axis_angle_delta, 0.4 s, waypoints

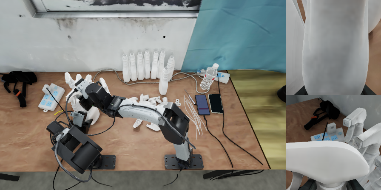R 265 291 261, 48 81 -34, 86 -51 -3, 30. L 224 303 63, 81 -31 -50, -36 -93 1, 37. Camera -153 -7 899, 55 -1 -84, -1 -100 1

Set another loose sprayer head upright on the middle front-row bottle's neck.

right position: 0.1 -0.3 -4.9; rotation: -0.84 0.27 -0.47 1.2; gripper: 0.0
left position: -0.2 0.0 -0.5; rotation: 0.14 0.92 0.37 1.6; gripper: 2.6
